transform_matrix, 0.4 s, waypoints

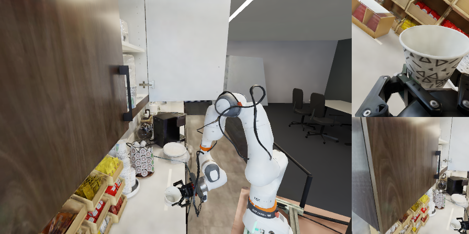R 448 108 147, 71 64 -29, 68 -53 50, 73. Camera 38 789 879, 46 -84 -29, -88 -48 0
matrix: -0.169 0.683 0.711 0.448 0.553 -0.531 0.642 0.108 0.815 0.502 -0.288 0.147; gripper: 0.073

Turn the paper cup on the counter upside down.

matrix: -0.440 0.435 0.786 0.489 0.739 -0.321 0.592 0.014 0.510 0.841 -0.180 0.157
